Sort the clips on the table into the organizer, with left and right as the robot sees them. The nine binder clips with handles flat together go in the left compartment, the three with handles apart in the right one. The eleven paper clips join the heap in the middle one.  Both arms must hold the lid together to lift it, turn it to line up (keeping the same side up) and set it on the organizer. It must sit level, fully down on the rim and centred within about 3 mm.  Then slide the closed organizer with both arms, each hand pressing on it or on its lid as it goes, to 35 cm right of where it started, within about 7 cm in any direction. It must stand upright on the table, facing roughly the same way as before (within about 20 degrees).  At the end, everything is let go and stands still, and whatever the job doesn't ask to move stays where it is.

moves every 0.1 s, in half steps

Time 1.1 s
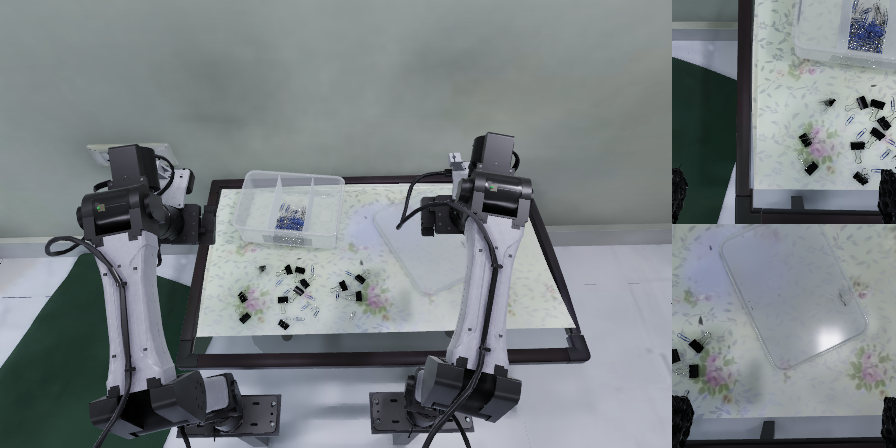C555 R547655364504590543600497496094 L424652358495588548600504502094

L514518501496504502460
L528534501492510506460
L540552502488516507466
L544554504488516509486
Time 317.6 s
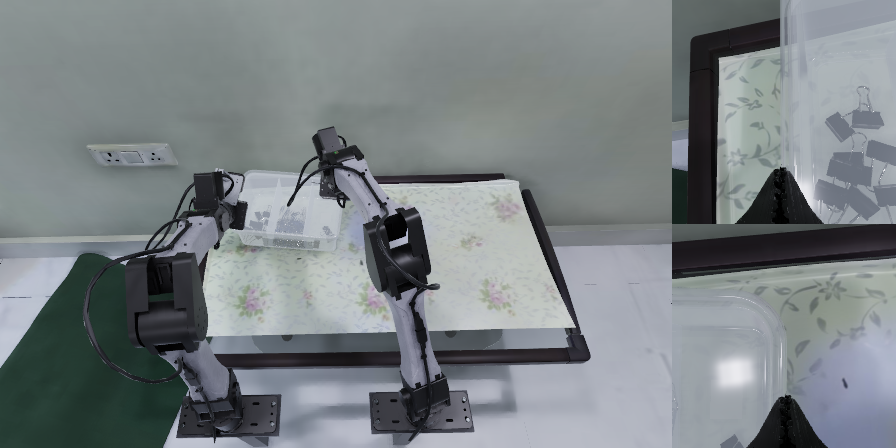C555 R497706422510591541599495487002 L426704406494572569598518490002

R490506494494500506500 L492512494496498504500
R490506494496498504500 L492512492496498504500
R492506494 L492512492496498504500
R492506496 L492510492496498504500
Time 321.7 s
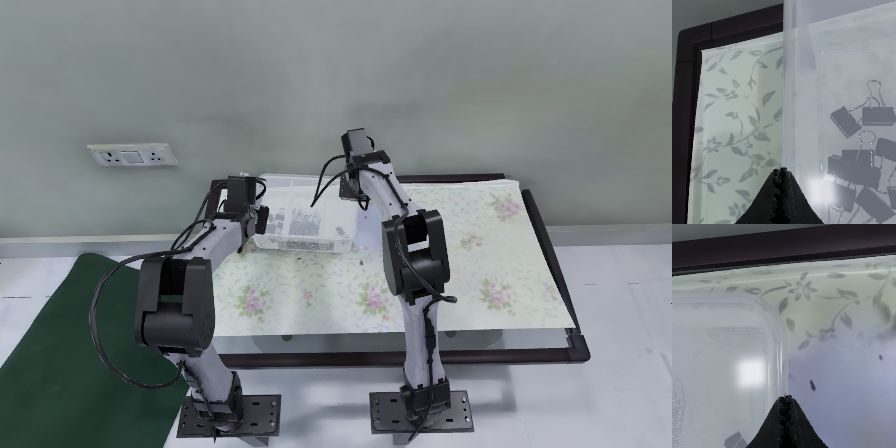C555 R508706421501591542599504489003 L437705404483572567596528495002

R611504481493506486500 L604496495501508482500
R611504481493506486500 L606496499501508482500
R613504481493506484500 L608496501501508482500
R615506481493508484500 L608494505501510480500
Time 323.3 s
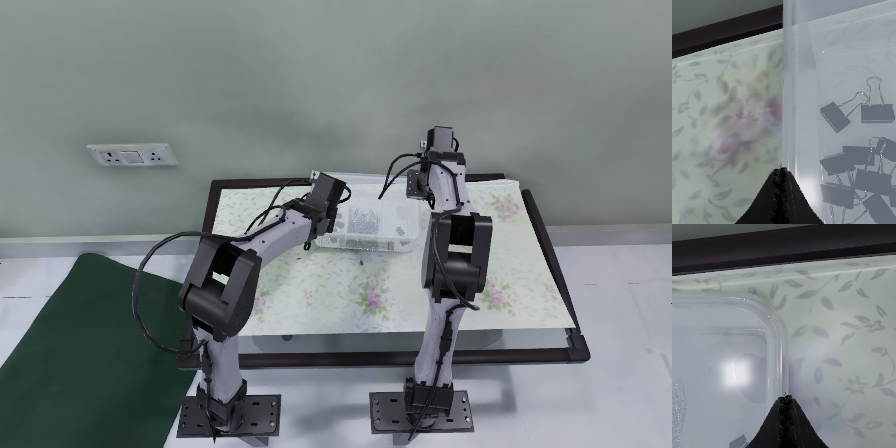C555 R547706422500591541599505489003 L477705405483572567596528494002

R610508493493506484500 L604496507501506482500
R611508491493506484500 L604496507501506482500
R611508491493506484500 L604496505501506482500
R611508491491506484500 L606496505499506482500
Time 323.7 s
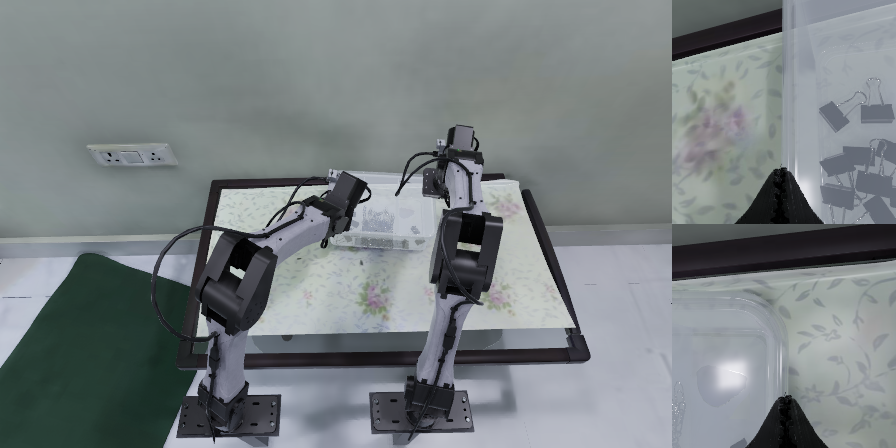C555 R556706423500591542599505489003 L486705406483572567596528493002

R609508491491506486500 L604496505499506482500
R609508489491506486500 L604496505499506482500
R609508487491506486500 L602496503499506482500
R589508484491506486500 L584496500499504482500
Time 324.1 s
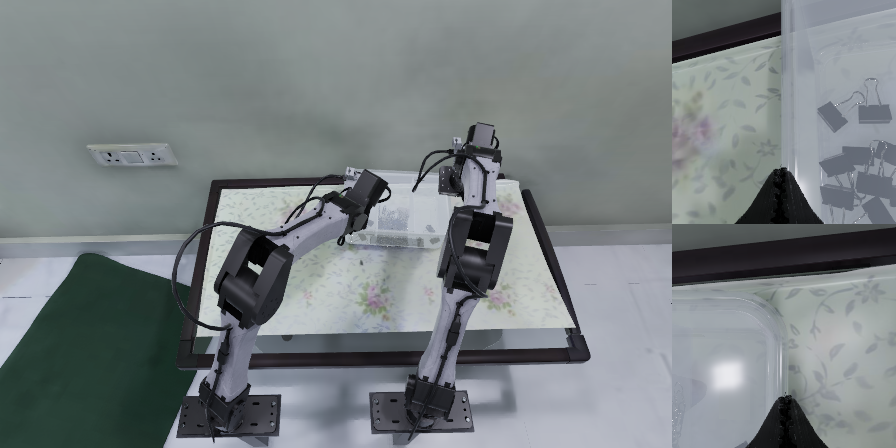C555 R567706424500591542599505489003 L497705407484572567596528493002

R585508484491506486500 L578496500499504484500
R581508484491506486500 L574496500499504484500
R581508484491508486500 L574496501499504484500
R579508482493508486500 L574496501501506482500
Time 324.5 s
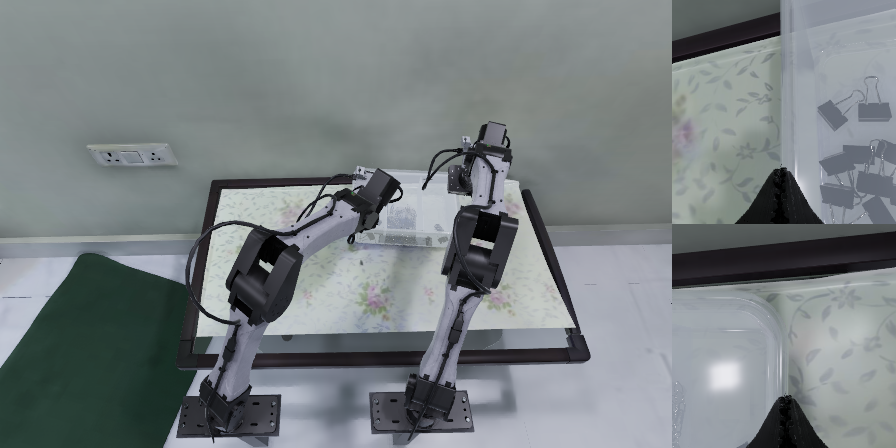C555 R572706425500591542599504490003 L501705407484572567596528493002

R575508480491508486500 L570496499501506482500
R571508481491508486500 L566496499501506482500
R569508481491508486500 L564496501501506482500
R569508481491508486500 L564496501501506482500
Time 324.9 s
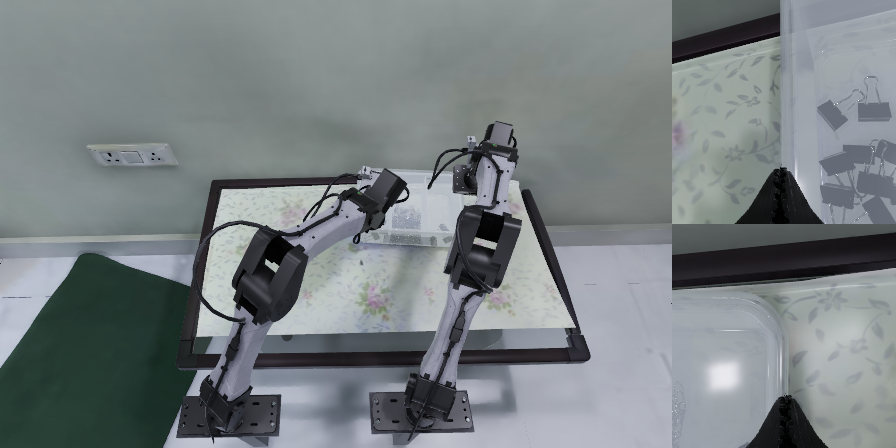C555 R575706425500591542599505490002 L505705408484572567596528493002

R571508481491508486500 L566496501499506482500
R571508479491508486500 L566496501499506482500
R567508479491508486500 L560496499501506482500
R559508477491508486500 L552496496501506482500
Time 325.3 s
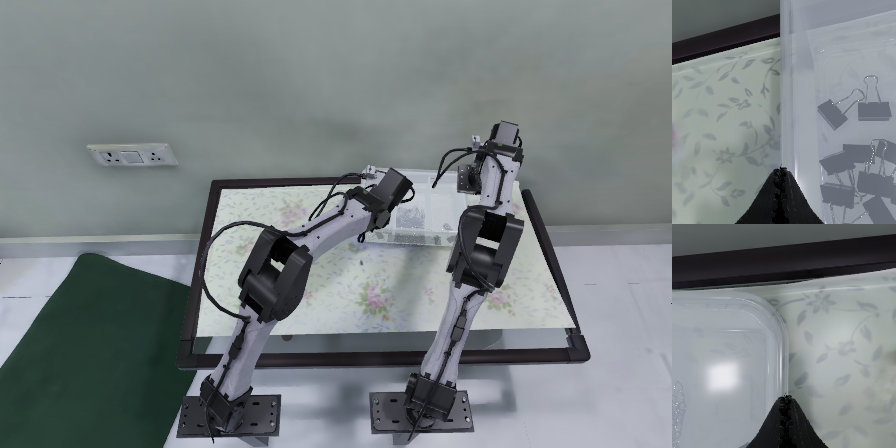C555 R577706426500591542599505490002 L507705408484572567596528493002

R555508479491508486500 L548498498501504482500
R553508476491508486500 L548498498501506482500
R553508478491508486500 L548498498501506482500
R553508476491508486500 L548498498501506482500
R549508478491508488500 L544496500501504482500
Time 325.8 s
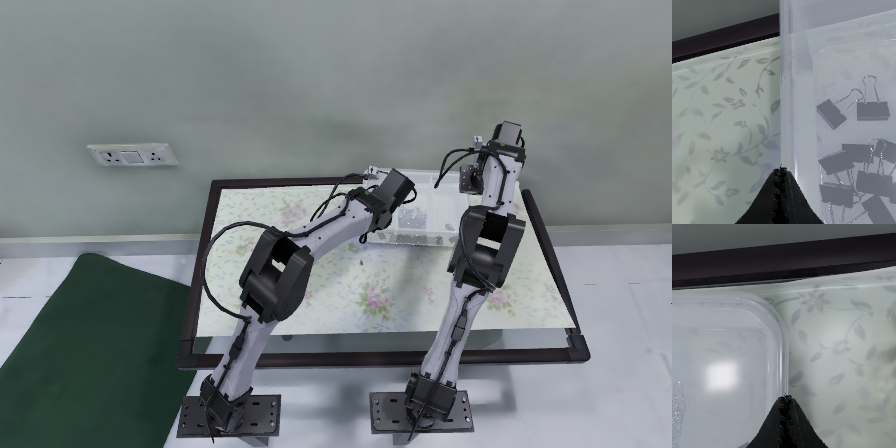C555 R580706425500591542599504490002 L509705408485572567596527492002

R541508482493508488500 L538496502501504484500
R529508485492506490500 L526496503501502488500
R516508491494506492500 L514496505500502492500
R510508492494504494500 L508498504
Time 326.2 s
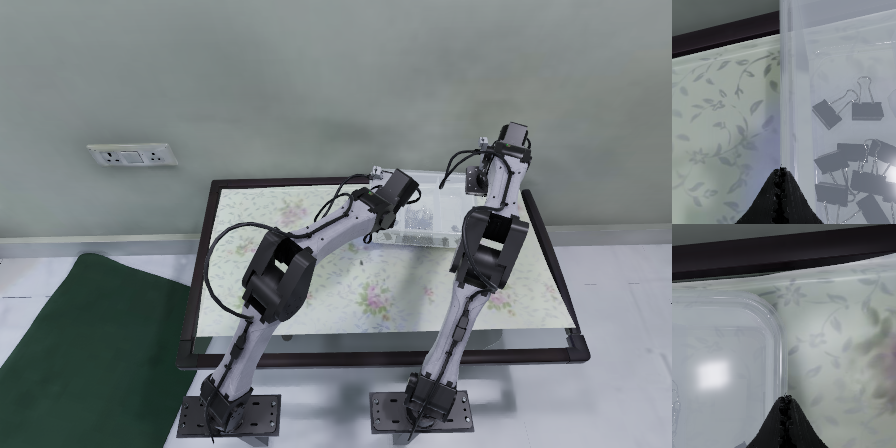C555 R583706424504591540599501488002 L513705407489573567597522491002

R506508494496504496500 L504498504
R504508494 L502498504
R500508496 L500498504
R500508496 L500498502
R500508496 L498498502
R500508496 L498498502
R500508496
R500508496
R498508496
R498508496
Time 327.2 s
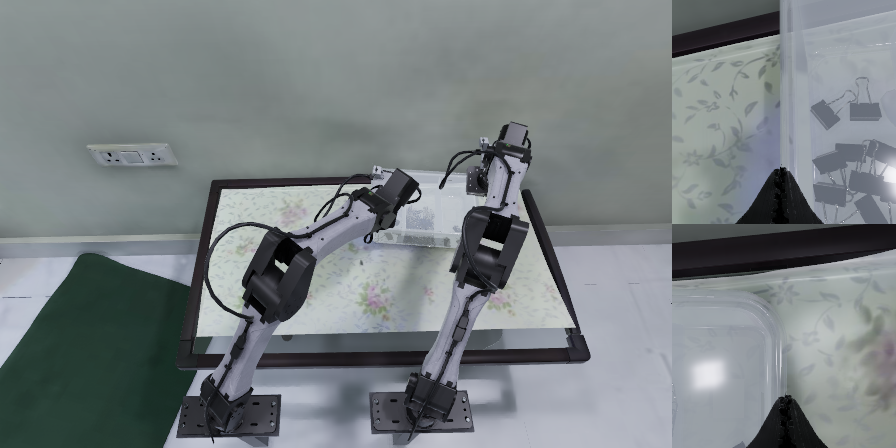C555 R584706423506592540599499487002 L513705407491573567597521491002

R498508496
R498502500498500500534 L498496502500498500534
R500498502498498500534 L500492500500496500534
R490494504498496504520 L496490500500496502522
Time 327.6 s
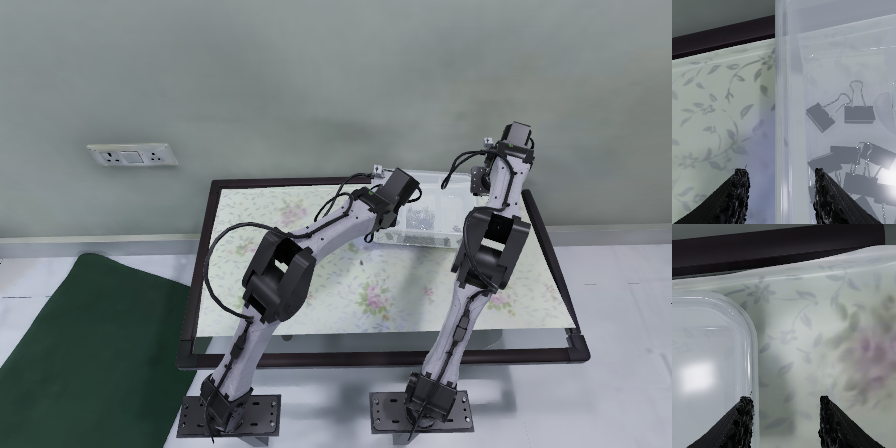C555 R588706423511592539599494484035 L514704408492573567598519490035

R474492509500492510500 L494490498
R472488509502492510500 L490488498500494504500
R472484509504492508500 L488484497500494504500
R472478509504492508500 L488476497500494504500
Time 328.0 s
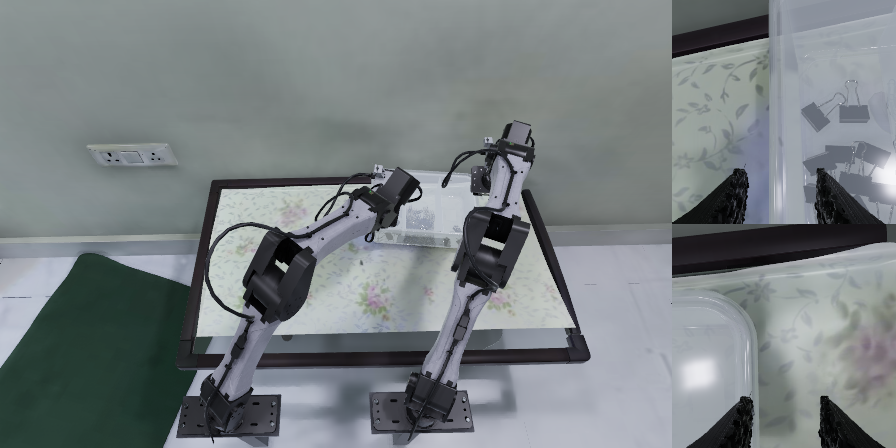C555 R588706423511592537599495484035 L515704408493574567598518489035

R472470509504492508500 L488470497502494504500
R472470509504492508500 L488472499502494506500
R471472511506492508500 L486478497502494506500
R471472513508490508500 L486482497502494506500
